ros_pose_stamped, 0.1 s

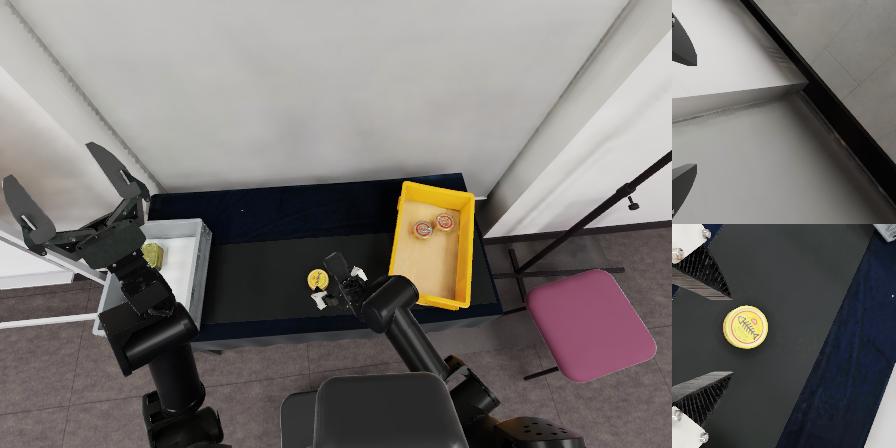R 476 45 126, 45 25 -86, 49 -87 0, 83. L 431 384 912, 50 20 84, 63 -75 -20, 83. Camera 137 48 1267, 43 -3 -90, -7 -100 0
right_pose: {position: {x: 0.4762, y: 0.0454, z: 0.1264}, orientation: {x: -0.933, y: -0.244, z: -0.257, w: 0.067}}
right_gripper: {position: 0.0828}
left_pose: {position: {x: 0.4312, y: 0.3844, z: 0.9117}, orientation: {x: -0.282, y: 0.000, z: -0.893, w: 0.351}}
left_gripper: {position: 0.0828}

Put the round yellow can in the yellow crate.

right_pose: {position: {x: 0.4763, y: 0.0476, z: 0.1169}, orientation: {x: -0.934, y: -0.249, z: -0.249, w: 0.065}}
